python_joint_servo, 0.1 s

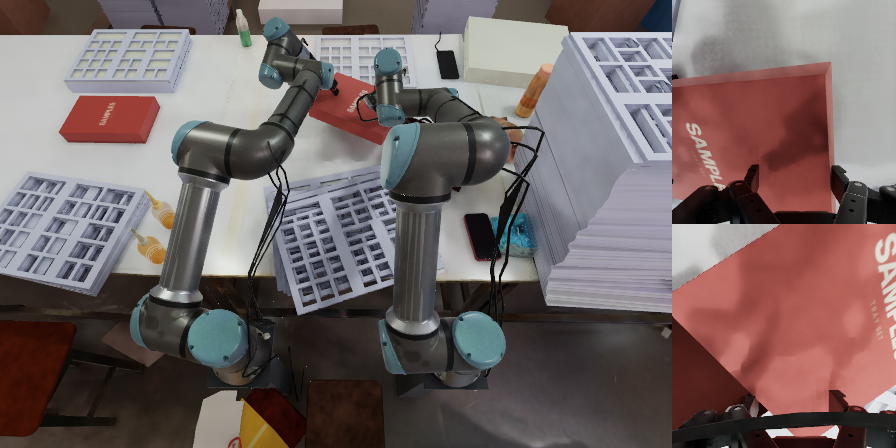R joints 93 -51 78 -143 -102 62, 814 -167 116, 43 -19 -88, 82 50 29, 72. L joints 76 -29 37 -116 -117 16, 903 59 117, 16 -51 -85, 60 73 -33, 72. Camera -171 19 984, 51 1 -86, 1 -100 -1
right.servo_j([1.617, -0.889, 1.366, -2.489, -1.780, 1.082])
right.gripper.move(0.072)
left.servo_j([1.322, -0.501, 0.644, -2.031, -2.043, 0.276])
left.gripper.move(0.072)

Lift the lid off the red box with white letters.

right.servo_j([1.640, -0.863, 1.318, -2.465, -1.785, 1.103])
left.servo_j([1.340, -0.473, 0.583, -1.989, -2.055, 0.299])
